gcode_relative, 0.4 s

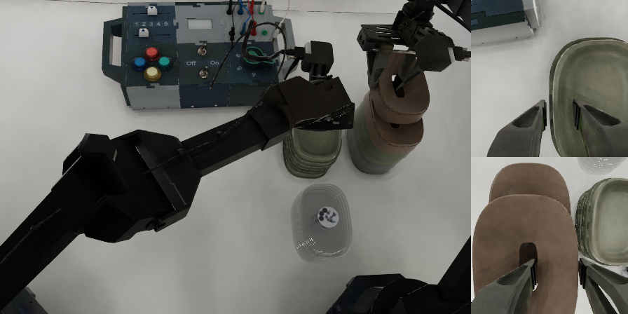R 405 -341 166, -36 8 -93, 0 100 8, 38. L 362 -191 97, 33 -2 -95, -10 -100 -2, 24. Camera 4 -2 767, 39 -9 -92, -4 -100 8

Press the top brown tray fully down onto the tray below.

T1 G91 G1 X-12.0 Y0.4 Z-0.4 A0.0 B0.0 C0.0 S27.4
T2 G91 G1 X0.0 Y0.0 Z0.0 A0.0 B0.0 C0.0 S23.8
